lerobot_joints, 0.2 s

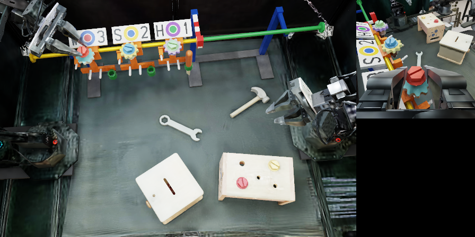R joints 4 -62 52 2 48 -62, -20 -241 260, -8 78 -63, -43 -59 -68, 37. L joints 86 -15 23 -63 105 109, 193 272 318, -39 -83 -40, -89 45 -6, 25. Camera -309 23 1003, 37 -1 -93, -6 -100 -2
{"right_j1.pos": 4.1, "right_j2.pos": -62.3, "right_j3.pos": 51.6, "right_j4.pos": 1.9, "right_j5.pos": 48.4, "right_j6.pos": -61.9, "right_grip.pos": 58, "left_j1.pos": 86.0, "left_j2.pos": -14.5, "left_j3.pos": 22.9, "left_j4.pos": -62.5, "left_j5.pos": 105.0, "left_j6.pos": 109.3, "left_grip.pos": 39}

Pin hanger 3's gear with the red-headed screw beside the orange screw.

{"right_j1.pos": 4.1, "right_j2.pos": -62.3, "right_j3.pos": 51.6, "right_j4.pos": 1.9, "right_j5.pos": 48.4, "right_j6.pos": -61.9, "right_grip.pos": 59, "left_j1.pos": 86.0, "left_j2.pos": -14.3, "left_j3.pos": 24.0, "left_j4.pos": -62.3, "left_j5.pos": 104.4, "left_j6.pos": 110.3, "left_grip.pos": 0}
